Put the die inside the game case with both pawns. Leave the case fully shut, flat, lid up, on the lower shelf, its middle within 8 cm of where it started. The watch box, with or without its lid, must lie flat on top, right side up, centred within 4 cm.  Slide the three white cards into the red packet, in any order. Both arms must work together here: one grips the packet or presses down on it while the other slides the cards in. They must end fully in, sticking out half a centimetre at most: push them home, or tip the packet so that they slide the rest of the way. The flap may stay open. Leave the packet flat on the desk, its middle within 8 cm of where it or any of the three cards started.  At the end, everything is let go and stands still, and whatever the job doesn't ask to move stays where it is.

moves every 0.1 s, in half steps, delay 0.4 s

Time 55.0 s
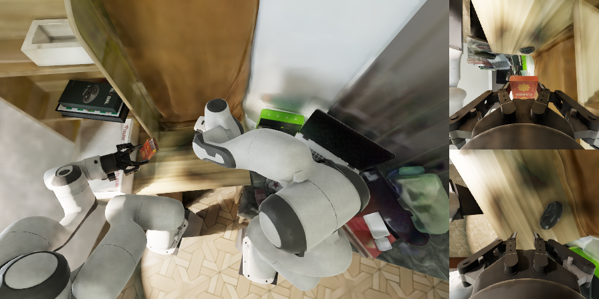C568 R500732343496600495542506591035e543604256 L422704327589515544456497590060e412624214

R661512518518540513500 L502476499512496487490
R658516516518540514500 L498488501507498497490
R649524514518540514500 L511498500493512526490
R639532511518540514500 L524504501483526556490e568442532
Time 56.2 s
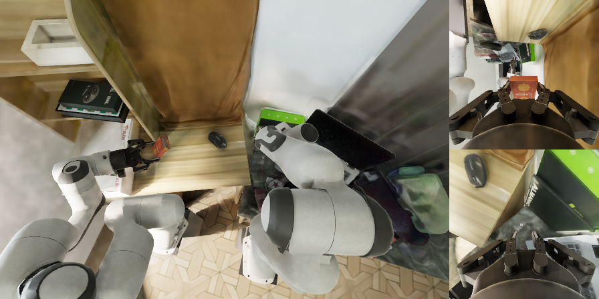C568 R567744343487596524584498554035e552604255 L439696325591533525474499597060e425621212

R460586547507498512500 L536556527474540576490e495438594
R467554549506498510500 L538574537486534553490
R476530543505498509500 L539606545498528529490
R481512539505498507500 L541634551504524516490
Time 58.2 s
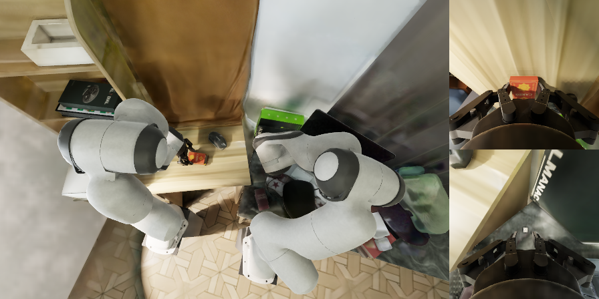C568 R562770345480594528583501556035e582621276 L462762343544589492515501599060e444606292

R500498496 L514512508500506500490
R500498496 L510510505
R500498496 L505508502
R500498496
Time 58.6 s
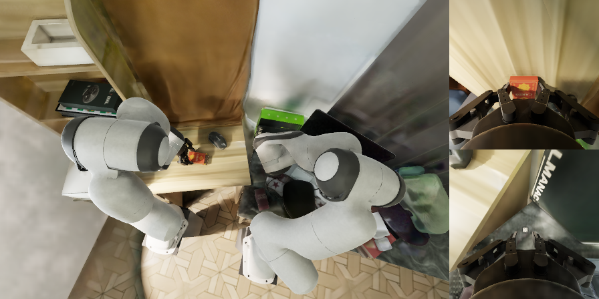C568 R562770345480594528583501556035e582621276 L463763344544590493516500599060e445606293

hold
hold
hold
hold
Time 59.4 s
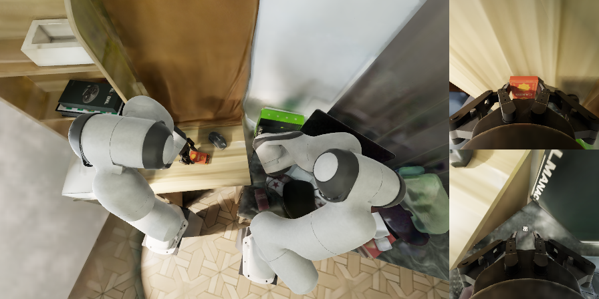C568 R562770344481594528583500556035e581620276 L464764345543590492518500598060e447607295

R488558524 L499498498500500500512
R487570528 L500496500500500500505
R492566529 L501490502
R496556527 L501486502
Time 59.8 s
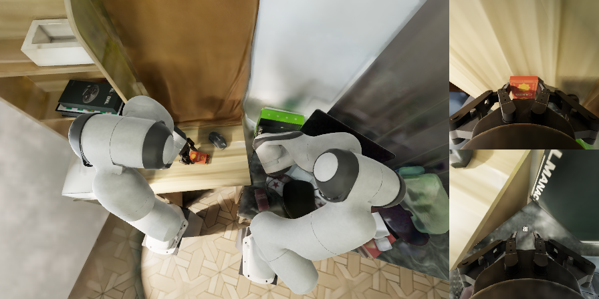C568 R562770344481594528583500555035e582622277 L464765345543590491518501598067e447607296

R500542523 L501470502
R503530520 L501456502
R505524518 L501436502
R506520515 L502422499
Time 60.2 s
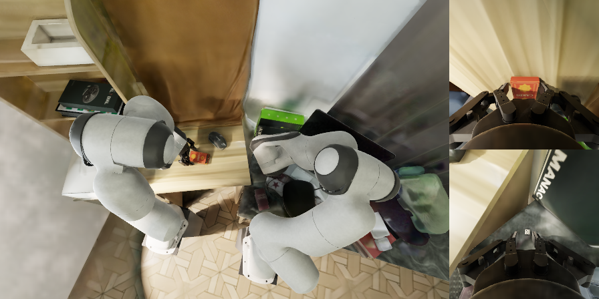C568 R559776346480594528583501555035e585626281 L464765344543590491518501598072e447607295

R502518512 L502432493
R501514508 L503448486
R501510504 L501466480
R503504501 L499480481
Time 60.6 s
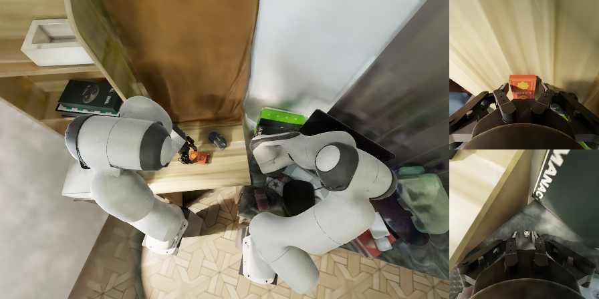C568 R560778347481594528584501554035e587629283 L464761346542590490520501598072e445606293

L497484482
L497486486
L498486490
L500488494
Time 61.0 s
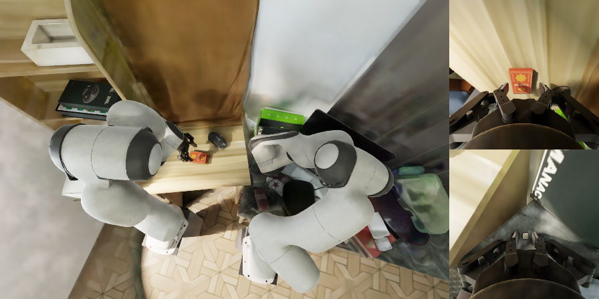C568 R560779348482594529584500554035e587631284 L464756346543590491519500598072e442604287

L499492496
hold
hold
L497504503
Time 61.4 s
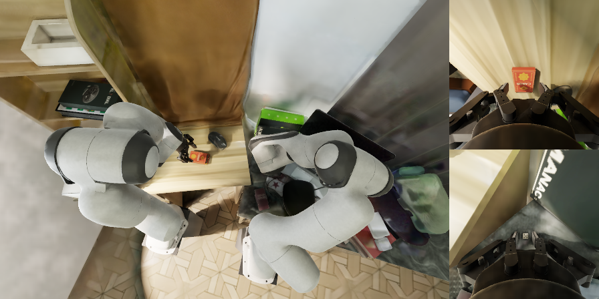C568 R560779348482594529584500554035e587631284 L464755345543590491518501598072e440603285

L497504503
L497504503
L497504503
L497504503
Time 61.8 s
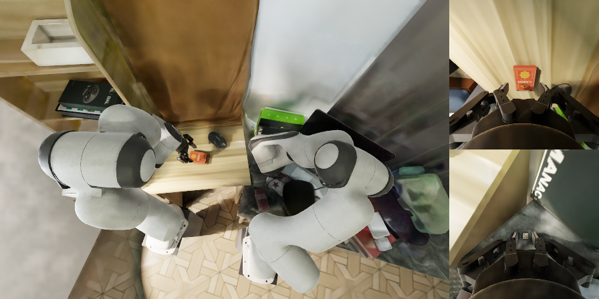C568 R560779348482594529584500554035e587631284 L464754344544589491518500598072e439603283

L499504503
L499504503
L499504503
L499504503
L501504502
L501504502
L501504502
hold
L501500504
L504500505
L503500503
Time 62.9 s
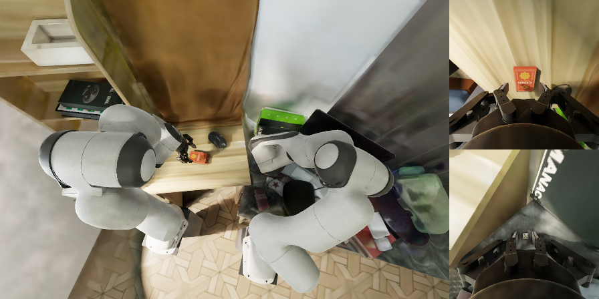C568 R560779348482594529584500554035e587631284 L464754344543590491518501598072e439603283

hold
hold
hold
R502502499500500500484
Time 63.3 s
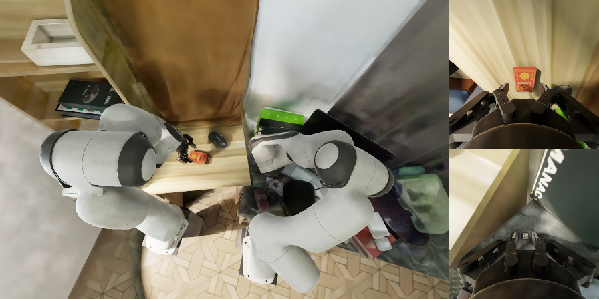C568 R560779348482594529584500554035e587631284 L464754345543590492518501598072e440603284

R502500499500500500484
R503502501500500500468
R503498497499500503478
R506498500499500503481
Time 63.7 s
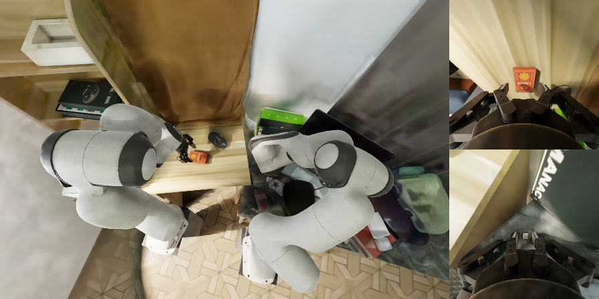C568 R560779348482594529584500554032e587631284 L464755345543590491518501598072e440603284

R508498499499502503488
R503498497499500503488
R500498494499500503488
R500498494
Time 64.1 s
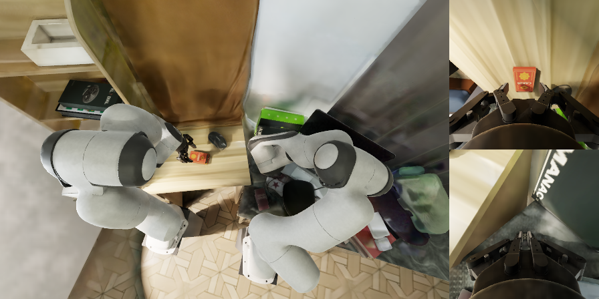C568 R559779348482594529584500554012e587631284 L464755345543590491518501598072e440603284

R498498494
R498498494
R498498494
R502462489 L451496502512484491500
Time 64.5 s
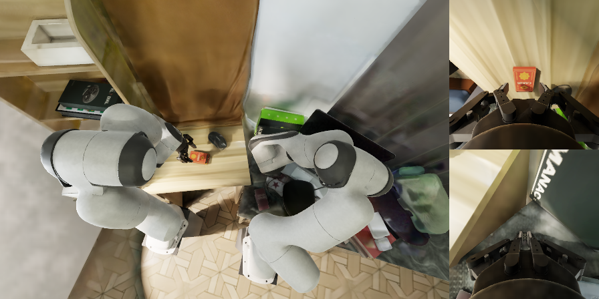C568 R560779349482594529584499554012e587631284 L464755345543590491518501598072e440603284

R506424483 L405490502523468483500
R509388477 L361478495533462479463
R509360473 L341462482536460476463
R483356472 L348436472532476477467
R456364470497502493490 L366416468529490476477
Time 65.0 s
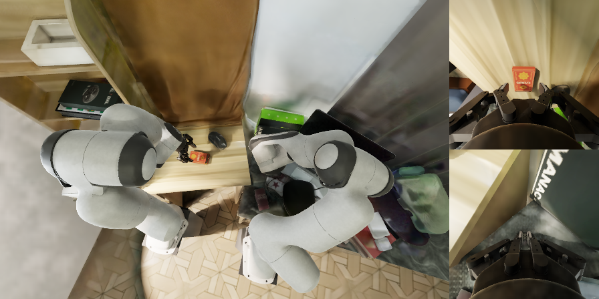C568 R560778348480594528584501554012e585628282 L461755346546589497512497599072e438603283

R406384478498508501490 L379400465526502477486
R369400488500514511490 L383394463524508478495
R345412499499508515490 L388390464522508479500
R339422506500500517490 L389388468521508481500
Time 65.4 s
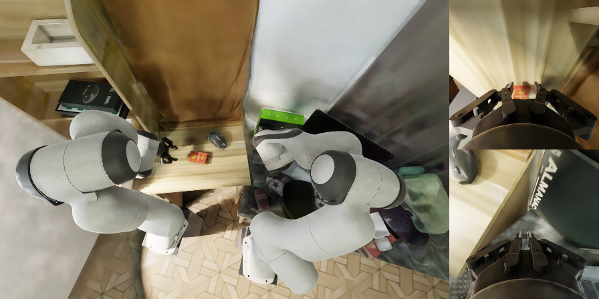C568 R559763350477593530584503555012e577617273 L438753345551585514497485599044e431602278

R340428512498498516490 L391388473527506487473
R340426523498500516490 L394388476533506492473
R335426529497500510490 L400386480552496502477
R328424532495498504490 L403382481570488510486
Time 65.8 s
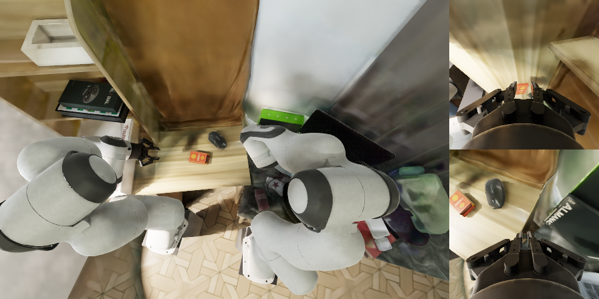C568 R538749350471591530584509553012e561608264 L419740340559578521497476597035e424602260

R326424528496496495490 L413376484583482515500
R327424523496496491490 L421370485591478519500
R332422519499500487490 L433368492595476519500
R337418515502502484490 L442368499598474520500
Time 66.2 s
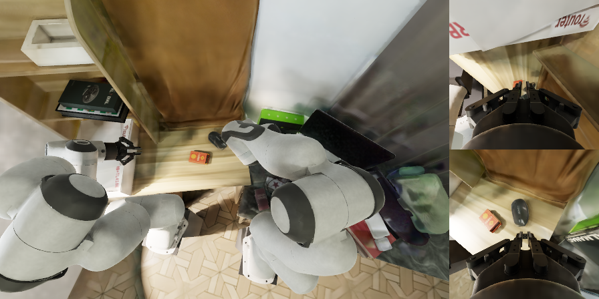C568 R510738354462589527581518555012e550605260 L400723340559571538496456590007e425605244

R341412510508504482490 L445372508598474520500
R343406504514506482490 L447378512598474522500
R345400497521508483490 L447392523587470520500e487626370
R345394493527510486490 L448406533576468518500e464628390
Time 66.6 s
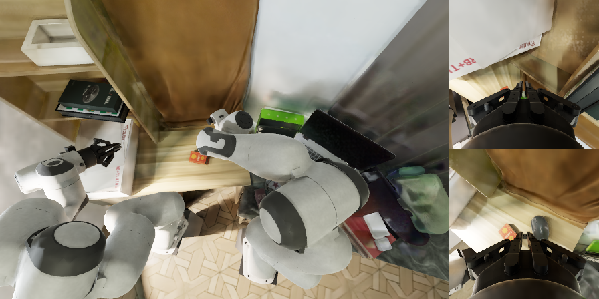C568 R484728357466591524580515558012e544605260 L384706338546553571493423563007e429614223

R346388484533512492490 L451430551563466514500
R347382480537512496490 L452450564556466513500
R346378473543512505490 L474468549540476508500
R347374469547512510490 L495478532527488504500
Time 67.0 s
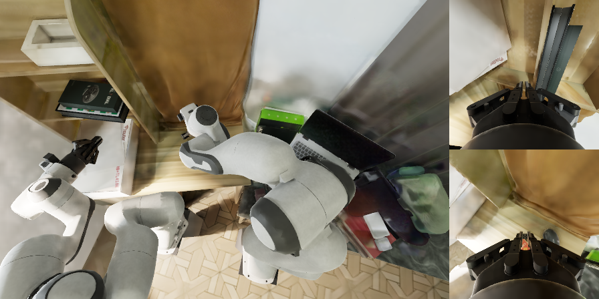C568 R460716357475591532581502558012e539605259 L372691341528522593496403524007e427628206

R345372465550512519490 L502478512518496502500
R344370461552512529490 L501482497513496501500e500528483
R341370458552508542490 L500488494509496501500e508514488
R338372457552504551490 L502492493507498502500
